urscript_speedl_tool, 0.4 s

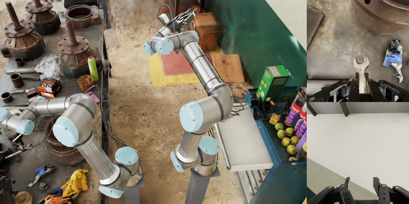R 207 735 1322, 75 -37 54, 38 -43 -82, 56. L -745 1351 885, 1 100 0, 55 0 -84, 14. Camera 2138, 0 73 68, 100 0 0

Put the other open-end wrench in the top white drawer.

speedl(in_tool([0.000, 0.000, 0.000, 0.00, 0.00, 0.00]), a=5) # right
rq_move(93) # right
speedl(in_tool([0.077, -0.120, -0.091, 0.01, -0.02, 0.26]), a=5) # left
rq_move(254) # left
